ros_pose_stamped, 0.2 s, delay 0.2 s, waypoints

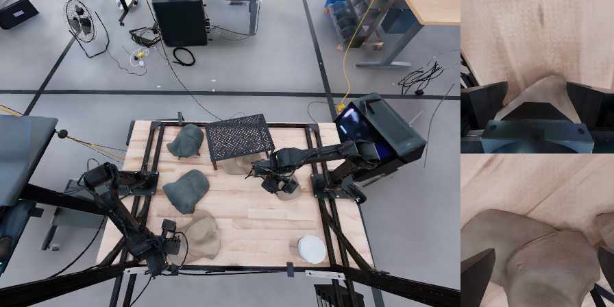R -9 -174 127, 0 -3 -100, 64 77 -2, 80. L -270 288 25, -1 -12 -99, 98 -20 2, 80. Camera -256 19 927, 43 1 -90, 1 -100 0
right_pose: {position: {x: -0.0088, y: -0.1744, z: 0.1267}, orientation: {x: 0.340, y: 0.940, z: -0.013, w: 0.007}}
right_gripper: {position: 0.0798}
left_pose: {position: {x: -0.2703, y: 0.2876, z: 0.0252}, orientation: {x: 0.774, y: 0.631, z: -0.039, w: 0.043}}
left_gripper: {position: 0.0798}

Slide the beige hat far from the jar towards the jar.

right_pose: {position: {x: -0.0086, y: -0.1741, z: 0.1270}, orientation: {x: 0.338, y: 0.941, z: -0.014, w: 0.003}}
left_pose: {position: {x: -0.2548, y: 0.2356, z: 0.0251}, orientation: {x: 0.794, y: 0.606, z: -0.038, w: 0.040}}
